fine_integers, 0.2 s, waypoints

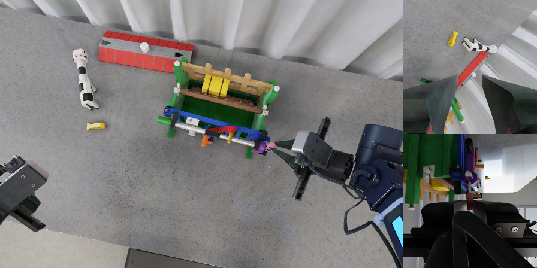R 430 -158 207, 23 84 -49, -97 25 -1, 10. L 290 316 259, 65 13 -75, 51 66 55, 32. Camera 311 -16 768, 21 3 -98, 18 -98 1
42969,-15795,20703,-13377,17186,7671,1023,28952,31573,25936,9708,22984,5258,3233

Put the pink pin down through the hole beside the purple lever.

42959,-15801,19766,-13480,17165,7591,0,28990,31544,25917,9832,22942,5298,3258
